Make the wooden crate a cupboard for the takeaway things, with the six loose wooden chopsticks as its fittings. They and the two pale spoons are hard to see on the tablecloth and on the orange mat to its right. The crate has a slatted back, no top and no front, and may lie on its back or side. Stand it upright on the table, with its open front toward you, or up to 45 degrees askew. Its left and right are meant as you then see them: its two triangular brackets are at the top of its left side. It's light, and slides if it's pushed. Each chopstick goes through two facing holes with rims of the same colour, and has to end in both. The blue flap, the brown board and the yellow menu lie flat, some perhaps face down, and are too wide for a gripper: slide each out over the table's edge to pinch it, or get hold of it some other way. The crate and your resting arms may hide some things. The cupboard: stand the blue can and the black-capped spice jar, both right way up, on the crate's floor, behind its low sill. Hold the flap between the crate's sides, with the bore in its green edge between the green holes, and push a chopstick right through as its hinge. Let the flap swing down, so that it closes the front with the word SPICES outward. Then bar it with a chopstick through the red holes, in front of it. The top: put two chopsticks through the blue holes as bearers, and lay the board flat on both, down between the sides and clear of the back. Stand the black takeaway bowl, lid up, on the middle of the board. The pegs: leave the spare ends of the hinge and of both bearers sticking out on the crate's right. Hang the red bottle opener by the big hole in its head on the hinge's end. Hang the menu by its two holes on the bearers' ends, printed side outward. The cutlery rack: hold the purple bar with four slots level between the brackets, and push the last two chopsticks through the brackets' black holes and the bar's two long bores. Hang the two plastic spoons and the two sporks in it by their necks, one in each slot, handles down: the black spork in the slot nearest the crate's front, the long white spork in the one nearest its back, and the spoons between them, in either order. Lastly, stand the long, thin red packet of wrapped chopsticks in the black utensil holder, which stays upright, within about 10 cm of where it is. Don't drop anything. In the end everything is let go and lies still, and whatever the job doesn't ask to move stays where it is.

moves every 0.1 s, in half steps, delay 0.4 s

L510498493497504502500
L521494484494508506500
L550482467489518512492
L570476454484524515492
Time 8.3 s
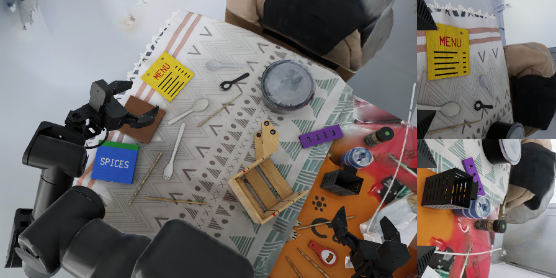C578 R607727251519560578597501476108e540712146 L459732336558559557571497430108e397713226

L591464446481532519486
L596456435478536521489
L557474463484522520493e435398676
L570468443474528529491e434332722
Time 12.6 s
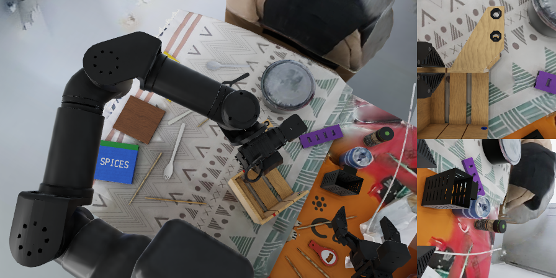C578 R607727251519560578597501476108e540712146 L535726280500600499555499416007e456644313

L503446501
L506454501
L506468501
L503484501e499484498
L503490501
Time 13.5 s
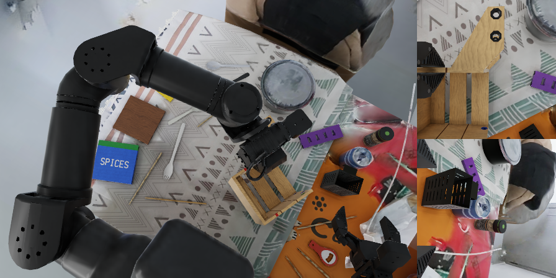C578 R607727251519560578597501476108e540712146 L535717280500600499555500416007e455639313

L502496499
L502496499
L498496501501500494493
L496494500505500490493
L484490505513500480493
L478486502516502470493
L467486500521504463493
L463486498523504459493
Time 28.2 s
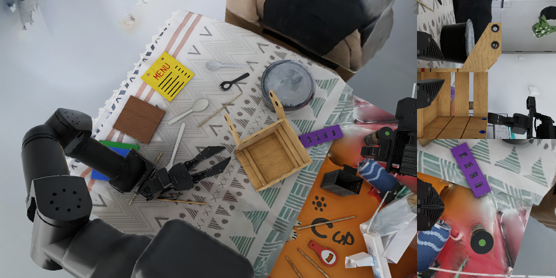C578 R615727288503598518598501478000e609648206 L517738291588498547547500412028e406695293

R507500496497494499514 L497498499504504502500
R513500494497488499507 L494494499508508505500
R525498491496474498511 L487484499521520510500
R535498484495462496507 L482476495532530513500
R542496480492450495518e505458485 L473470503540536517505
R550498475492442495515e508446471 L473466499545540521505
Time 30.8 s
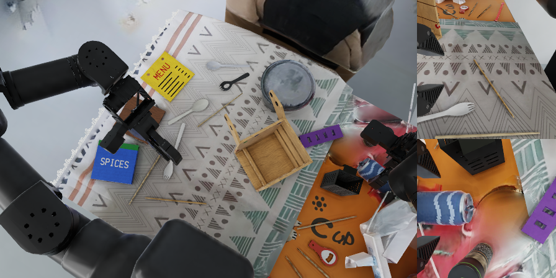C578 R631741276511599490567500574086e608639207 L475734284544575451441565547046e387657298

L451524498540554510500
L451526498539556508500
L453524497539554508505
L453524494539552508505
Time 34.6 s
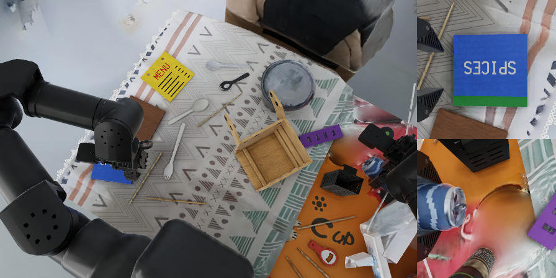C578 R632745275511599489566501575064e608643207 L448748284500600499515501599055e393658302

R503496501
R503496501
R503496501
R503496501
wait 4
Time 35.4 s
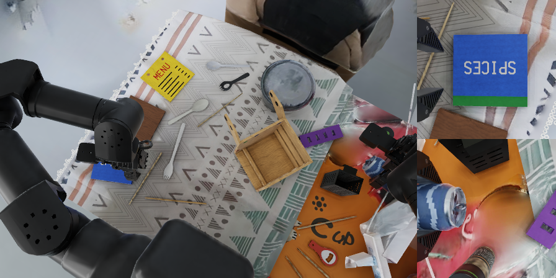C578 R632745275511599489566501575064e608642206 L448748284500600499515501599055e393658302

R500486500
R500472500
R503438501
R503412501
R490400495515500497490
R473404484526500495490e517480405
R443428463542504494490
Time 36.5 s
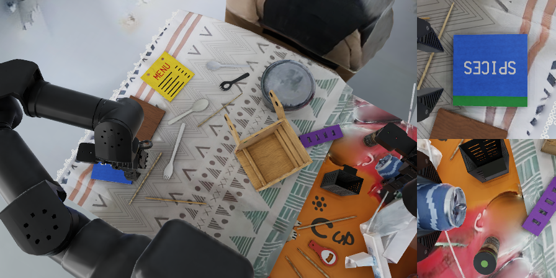C578 R628720271515599506568485571064e610638185 L448748284500600499515501599055e393658302

R392472429565506494490
R393482438561504499490e348504310
R397500440554506506490e360366364
R411520448546504516490e402350423
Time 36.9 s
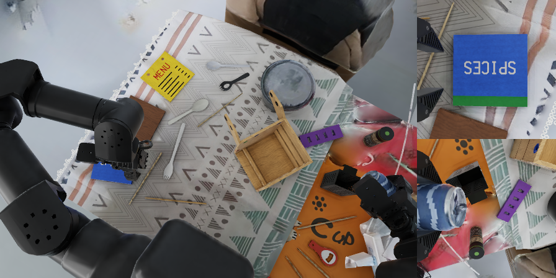C578 R609712259524584549568450553064e603647150 L448748284500600499515501599055e393658302

R403530453550502525490e432386458
R408560462542500542490e485448495
R419580481532496553490e541506530
R441594512521490555490
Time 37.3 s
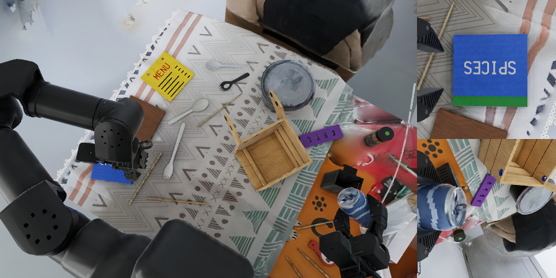C578 R593706254525557578568432528064e585646124 L448748284500600499515501599055e393658302

R448592538519482559490
R458592549518480557490
R461590549517480556490
R462580541514482548490
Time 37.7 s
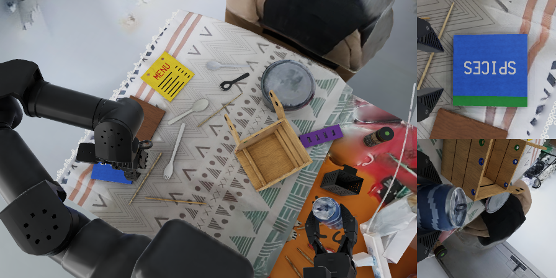C578 R577718252506539592587453514064e587642129 L448748284500600499515501599055e393658302

R466570532511484538490
R472554516505488526490e510564593
R480540506500492514490e496546545
R491518501500498507490
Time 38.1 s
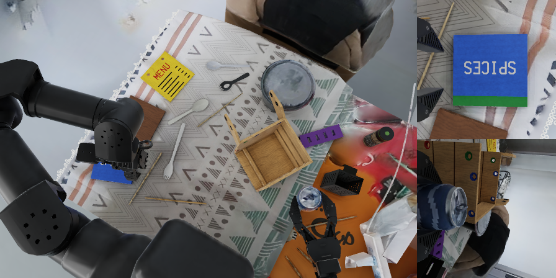C578 R570732263482521596597487521064e605658153 L448748284500600499515501599055e393658302

R493506500
hold
hold
hold
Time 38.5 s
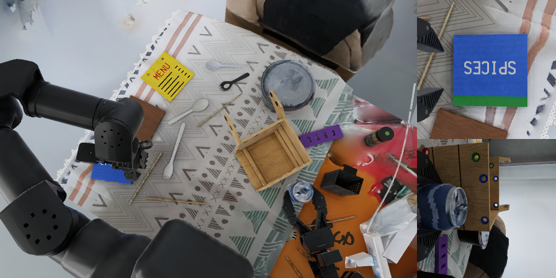C578 R567740266474516595596499526064e608667170 L448748284500600499515501599055e393658302

R497504499
R498506501
R500510500
R500512500
R499510498
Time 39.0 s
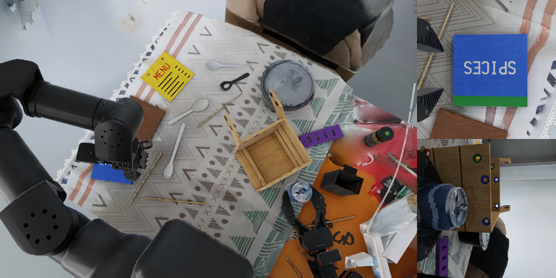C578 R566740266474516595597499526064e608668171 L448748284500600499515501599055e393658302

R499510498
R500512500
R498510501
R498510501
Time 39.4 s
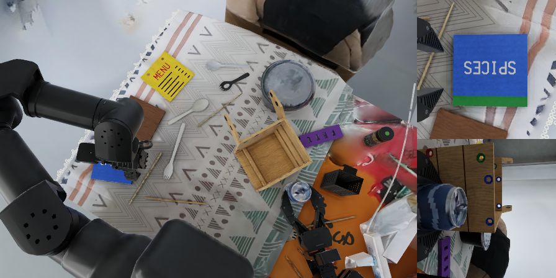C578 R566742266474516595597499526064e608670173 L448748284500600499515501599055e393658302

R500512500
R499510498
R499504498
hold
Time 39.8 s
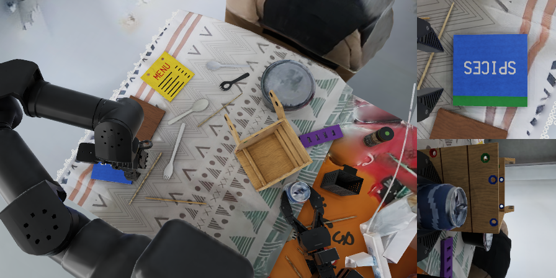C578 R566744266474516595597499526064e608671174 L448748284500600499515501599055e393658302

hold
hold
R499502498500500500517
R500500500500500500517
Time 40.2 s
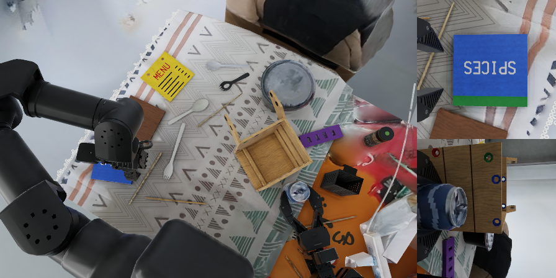C578 R566745266474516595597499526064e607672175 L448748284500600499515501599055e393658302

R500500500493500500516
R502498499487500499508
R503488498474500493500
R503484498462500489500
R509470503460504490500
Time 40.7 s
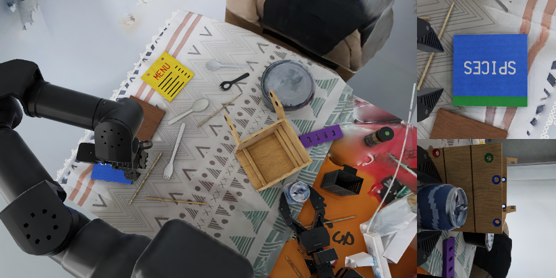C578 R566745266474518595596500526078e608669172 L448748284500600499515501599055e393658302

R505466508474504493500
R505462511476502492500
R502478503477500494500
R502464506470500491500
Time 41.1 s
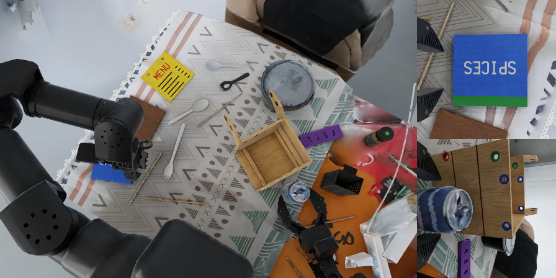C578 R566747263476545586596501527080e607659159 L448748284500600499515501599055e393658302

R503476498452500486500
R500458507449496483500
R498456511450494482500
R501464513460494483500
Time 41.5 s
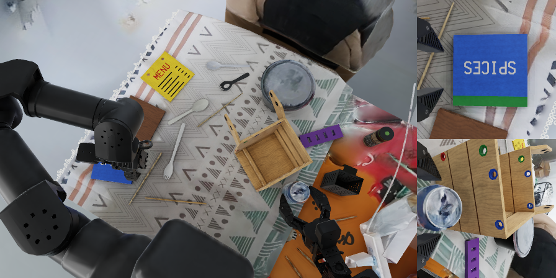C578 R567745262480565573597502525080e605653150 L448748284500600499515501599055e393658302

R504472514470496486500
R505484508478498493500
R504488509487498494500
R505496504493500497500e502504522
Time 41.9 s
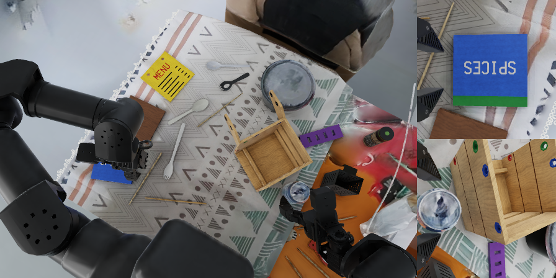C578 R567739261487589544597502526080e610649163 L448748284500600499515501599055e393658302

R500496504e500510504
hold
hold
hold
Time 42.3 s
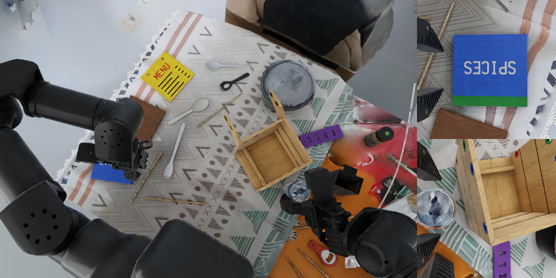C578 R567737262490594533596500527080e612644176 L448748284500600499515501599055e393658302

hold
hold
hold
R502502499
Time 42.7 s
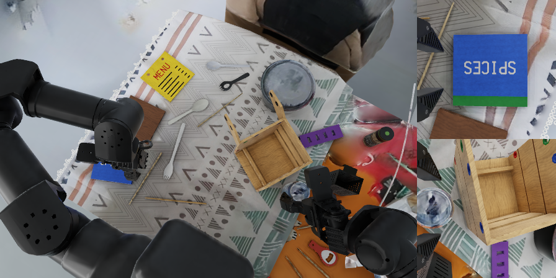C578 R567737262490594533597501526080e612645177 L448748284500600499515501599055e393658302

R501504502
R502506503
R500510504499500498500
R498508504
R496508500
R497504499500500500460
R498502501500498500460
R497500502500498500460
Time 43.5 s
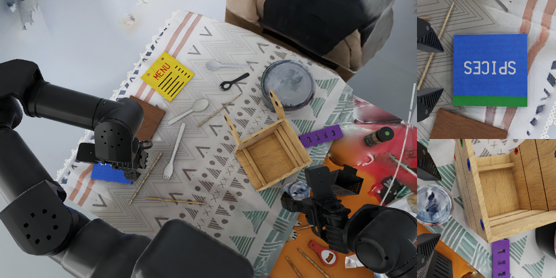C578 R568738262491594533597500526080e612646178 L448748284500600499515501599055e393658302

R498500501500500500460
R497500499500500500460
R498500501500500500460
R498488501
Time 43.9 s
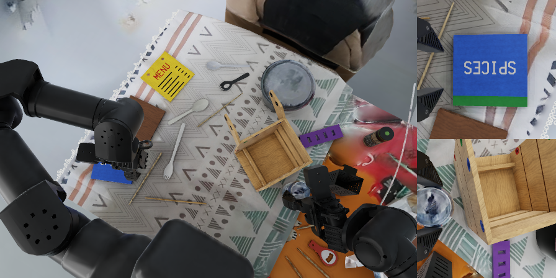C578 R568739262491594533597500526064e612646178 L448748284500600499515501599055e393658302

R498474501
R500454504
R500442504
R502452506
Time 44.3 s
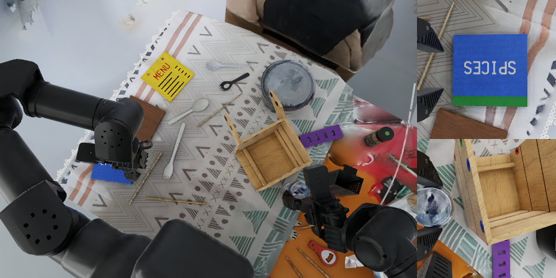C578 R567739262491594532597500526064e612645178 L448748284500600499515501599055e393658302

R502468506
R499484503
R499492503
hold
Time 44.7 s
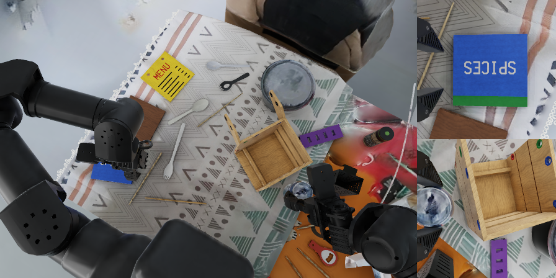C578 R568730262491594532597500526064e612643177 L448748284500600499515501599055e393658302

hold
hold
hold
hold
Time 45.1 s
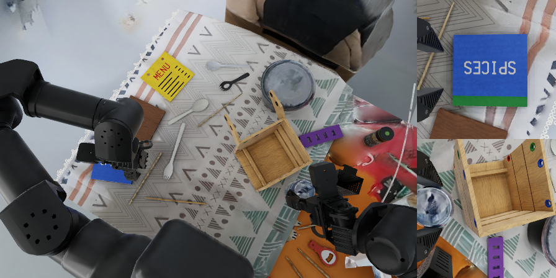C578 R568728262491594532597500526064e612642177 L448748284500600499515501599055e393658302

hold
R502488499
R502476499497498499490
R507446500494496499490
R512422500492496498490
R519396504492496495490
R518384502490494495490
R506386520493490497490
R493396533496486500490e485446555
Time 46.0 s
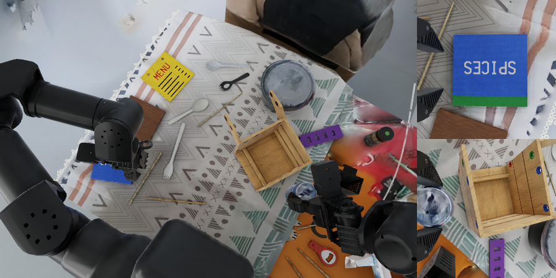C578 R568719260490596527596502528064e612637179 L448748284500600499515501599055e393658302

R469416551499482503490
R450432570502480506490
R442470576508482505490
R439502578515488505490
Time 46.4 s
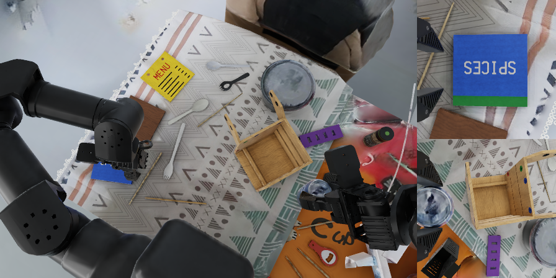C578 R568697261489598519593503535064e610627188 L448748284500600499515501599055e393658302

R443528559517494504490
R449536547514496500490
R466530529509498499490e498506516
R478520517506498501490e497500509
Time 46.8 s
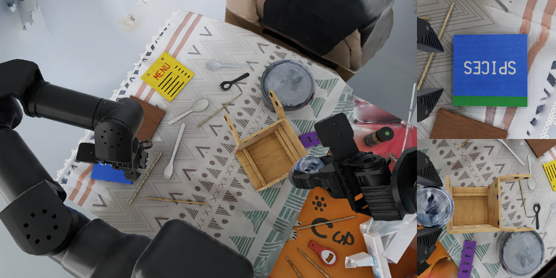C578 R558689276484596524589503546064e607623200 L448748284500600499515501599055e393658302

R493510507
R497504502
hold
hold
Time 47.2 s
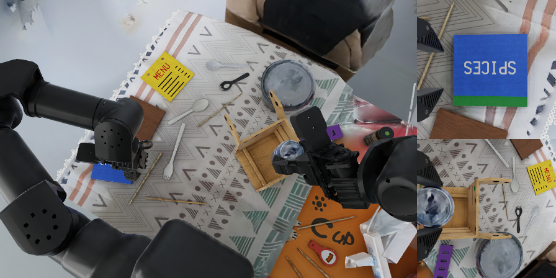C578 R551694284483594531588500548064e606625204 L448748284500600499515501599055e393658302

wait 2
R500506500
R498510501
R497522499497502499490
R497532499
R498560497
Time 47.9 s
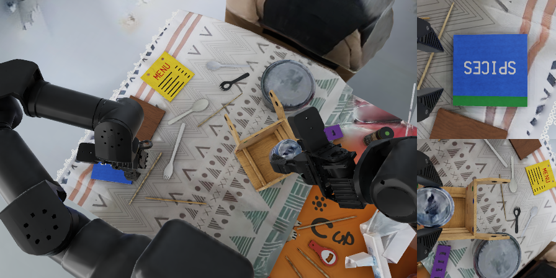C578 R551695284483593532588499548064e606626204 L448748284500600499515501599055e393658302

R499584498
R497598492
R496598491
R496596491
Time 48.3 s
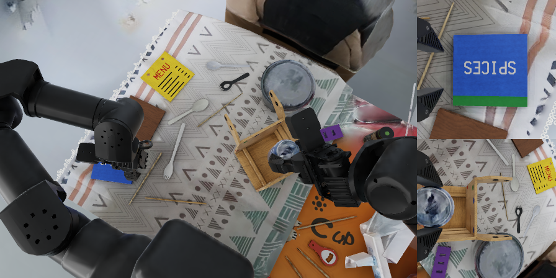C578 R550701285484593532588499547064e607629205 L448748284500600499515501599055e393658302

R496594491
R496578491e502554506
R496566491e500550504
R498542497
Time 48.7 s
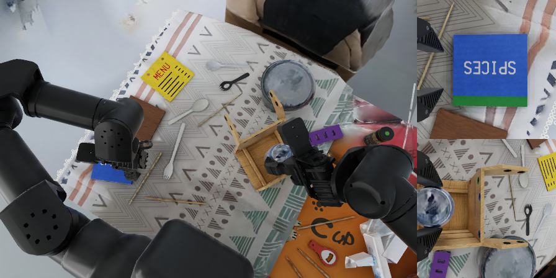C578 R551719285484593532588499547064e608638206 L448748284500600499515501599055e393658302

R499528498
R500512500
R499506498
hold
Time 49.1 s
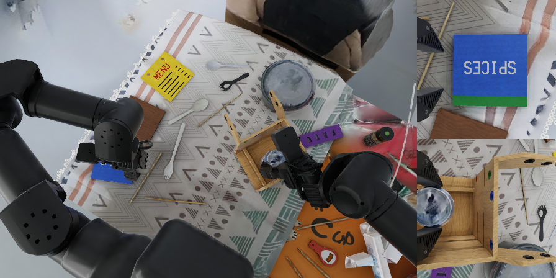C578 R550733284484594531588500547064e609646207 L448748284500600499515501599055e393658302

hold
R500504500
R500508500
R500512500
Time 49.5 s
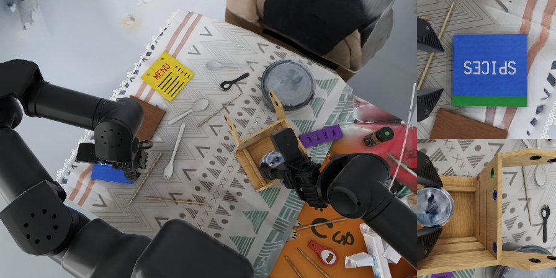C578 R550734284484594531588500547064e608647207 L448748284500600499515501599055e393658302

R500514500
R500510500
R500510500
R500512500
R499512498
R499506498
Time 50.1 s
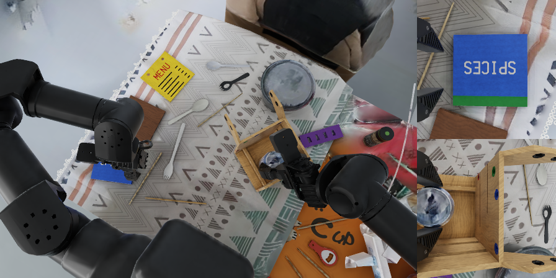C578 R550736284484594531588500547064e608648207 L448748284500600499515501599055e393658302

R500500500
hold
R500498500
R502498499
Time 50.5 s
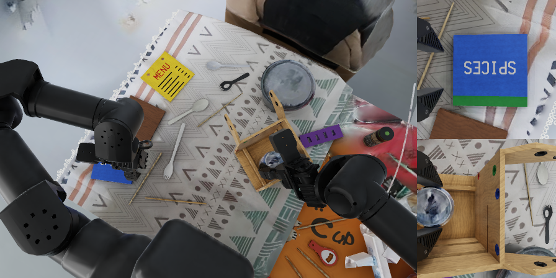C578 R550737284484594531588500547064e608649207 L448748284500600499515501599055e393658302

R501498497
R501498497500500500514
R502498499500500500512
R502480499500500500510
R503460501
R503430505
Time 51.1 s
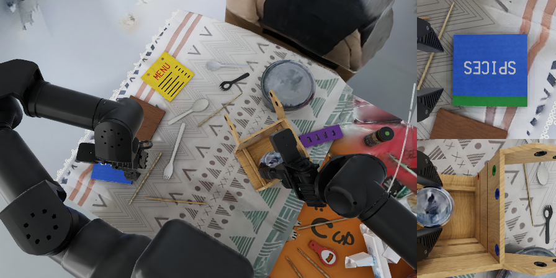C578 R550737284484594531588500547064e608648207 L448748284500600499515501599055e393658302

R503410505
R505400508
R507400510
R508438509e499482498
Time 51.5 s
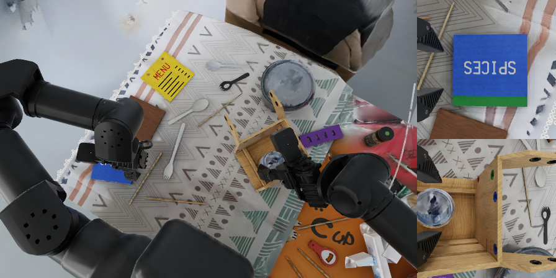C578 R549730283483594529588501547074e608645207 L448748284500600499515501599055e393658302

R505476508e500502500
hold
hold
hold
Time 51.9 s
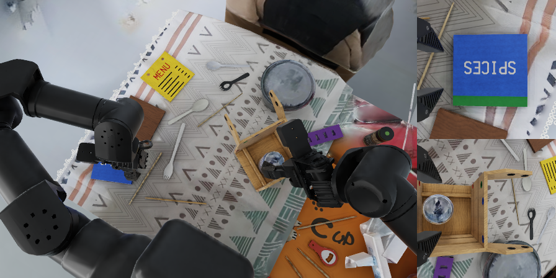C578 R550713284484594531588500547074e608638206 L448748284500600499515501599055e393658302

hold
R513500501
R527498504
R561492513496502498500
R586490518495504496500
R613484527495506496500
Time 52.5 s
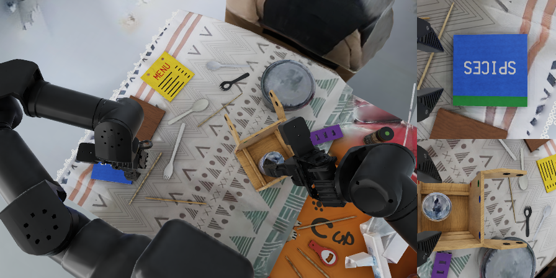C578 R551713284484594531588500547074e608638206 L448748284500600499515501599055e393658302

R624482527493506497500
R628486529493506497500
R626492525493506497500
R625504524493506497495
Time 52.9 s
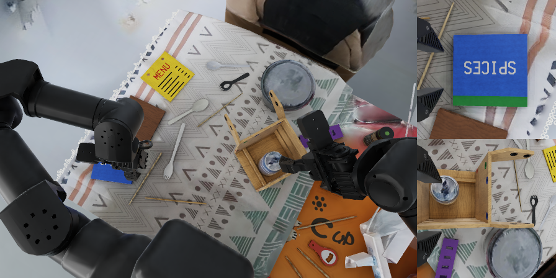C578 R566712287485595527588500547074e609638205 L448748284500600499515501599055e393658302

R625512524492504495495e496478505
R624524522494504494494e493482512
R624532522494504494500
R622540519493504497500
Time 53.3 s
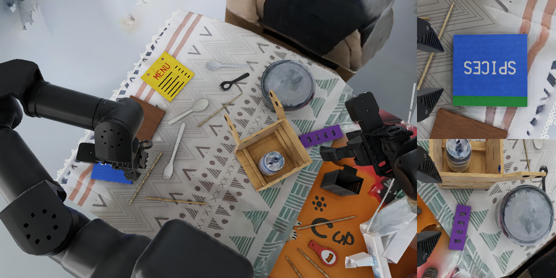C578 R593710293488597523590501544073e609637205 L448748284500600499515501599055e393658302

R617544519493502497500
R600542514495504496500
R583538511495504496500
R553524508
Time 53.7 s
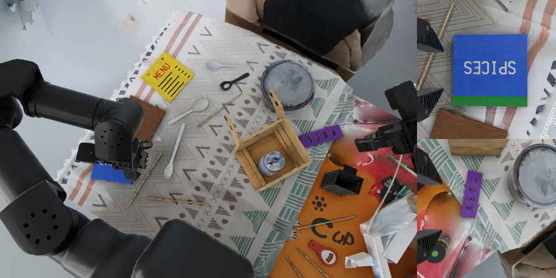C578 R617716298490598519590501543068e607636208 L448748284500600499515501599055e393658302

R535516503
R514508500
R504504500
hold
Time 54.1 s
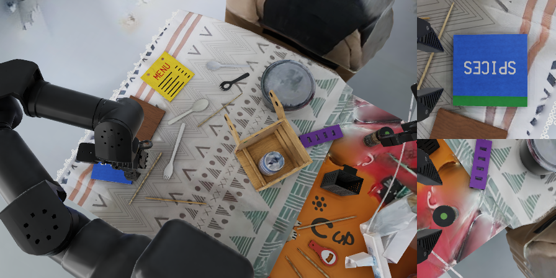C578 R634722301493598517591500541068e605638215 L448748284500600499515501599055e393658302

hold
hold
hold
R500506500
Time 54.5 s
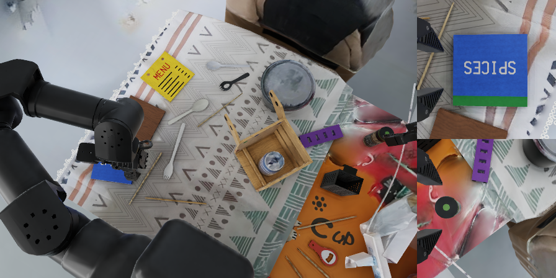C578 R636723301493598516591500541068e604640217 L448748284500600499515501599055e393658302

R500510500
R498520504
R497528507498500501500
R495536508
R495542508
R494542506
R494540506
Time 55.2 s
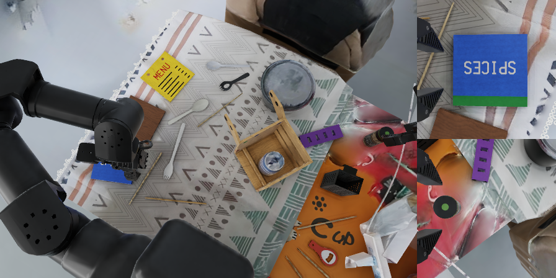C578 R635727302493598516591500541068e603641218 L448748284500600499515501599055e393658302

R496528505
R498520504
R498508504500500500460
R499502503500500500460
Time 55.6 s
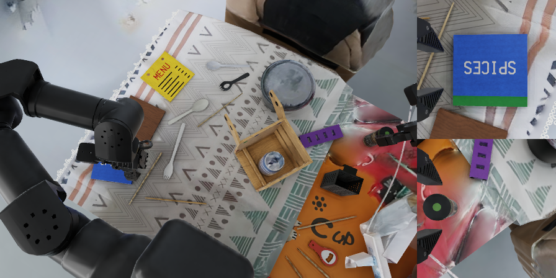C578 R635735303492599515591501541068e602645220 L448748284500600499515501599055e393658302

R501498502500500500460
R500500500500500500460
R498500501500500500460
R500500500500500500460
